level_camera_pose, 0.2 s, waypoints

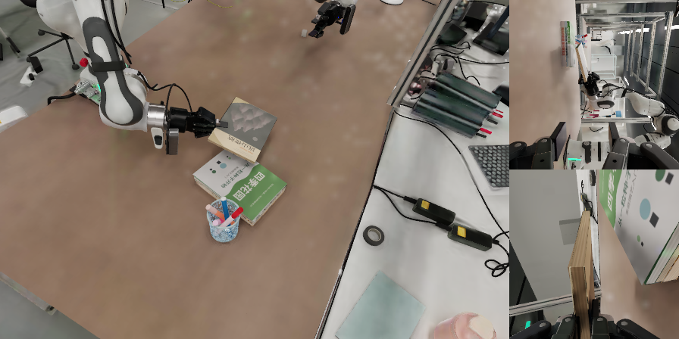R -50 720 677, 98 18 5, -19 98 11, 13. L 283 667 1192, -60 0 -80, 0 -100 0, 51. Camera 848, 5 81 58, 100 -7 0
R487680419598518505481598511013 L571667548440500420500400500051

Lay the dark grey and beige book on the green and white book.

R478680405596521482481597514000 L571667548440500420500400500050
